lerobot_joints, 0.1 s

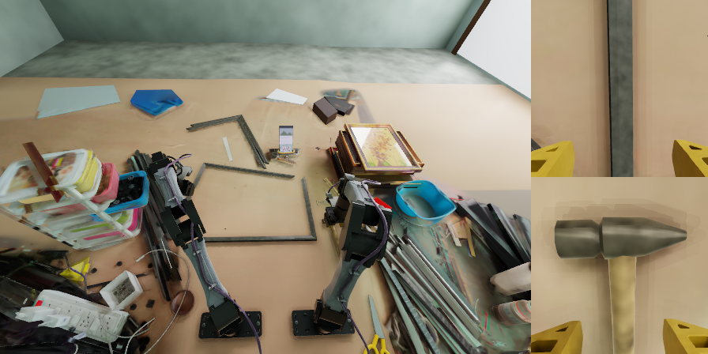R joints -18 115 85 -66 2 -22, 333 -263 51, -10 -1 -99, 8 -100 0, 41. L joints 30 150 147 -72 13 40, 500 397 70, 32 -7 -94, -20 -98 0, 51. Camera -81 62 850, 65 -4 -76, -3 -100 3
{"right_j1.pos": -17.9, "right_j2.pos": 115.0, "right_j3.pos": 85.3, "right_j4.pos": -65.7, "right_j5.pos": 2.2, "right_j6.pos": -22.2, "right_grip.pos": 44, "left_j1.pos": 29.8, "left_j2.pos": 150.1, "left_j3.pos": 146.9, "left_j4.pos": -72.2, "left_j5.pos": 12.6, "left_j6.pos": 39.7, "left_grip.pos": 54}

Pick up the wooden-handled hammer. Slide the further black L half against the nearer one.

{"right_j1.pos": -17.8, "right_j2.pos": 115.1, "right_j3.pos": 85.4, "right_j4.pos": -66.5, "right_j5.pos": 2.1, "right_j6.pos": -22.0, "right_grip.pos": 44, "left_j1.pos": 29.7, "left_j2.pos": 149.3, "left_j3.pos": 145.6, "left_j4.pos": -71.4, "left_j5.pos": 12.5, "left_j6.pos": 39.5, "left_grip.pos": 54}
